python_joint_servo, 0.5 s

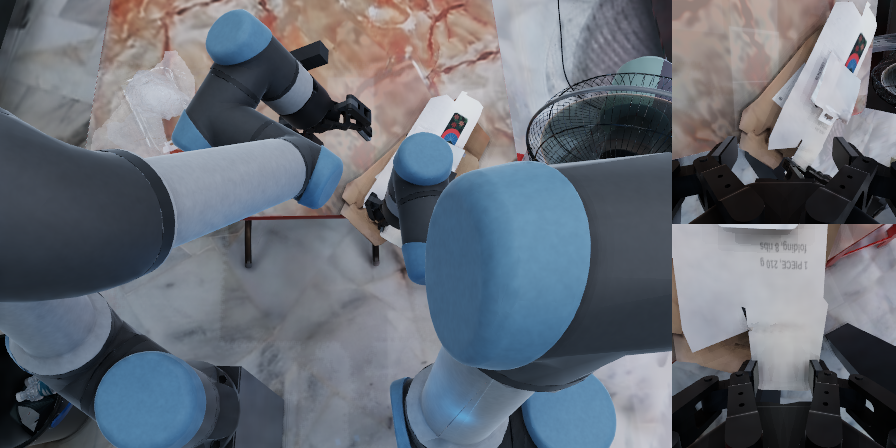R joints -174 -79 147 -159 -89 35, 315 -77 47, 1 2 -100, -49 -87 -2, 40. L joints -211 -79 130 -157 -115 -35, 433 23 169, 0 -50 -87, 0 -87 50, 85. Camera -36 29 960, 37 0 -93, 2 -100 0
right.servo_j([-3.038, -1.382, 2.565, -2.770, -1.549, 0.619])
right.gripper.move(0.040)
left.servo_j([-3.681, -1.384, 2.261, -2.735, -2.013, -0.605])
left.gripper.move(0.085)

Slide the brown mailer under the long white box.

right.servo_j([-3.039, -1.412, 2.564, -2.732, -1.542, 0.619])
right.gripper.move(0.070)
left.servo_j([-3.680, -1.383, 2.260, -2.735, -2.013, -0.605])
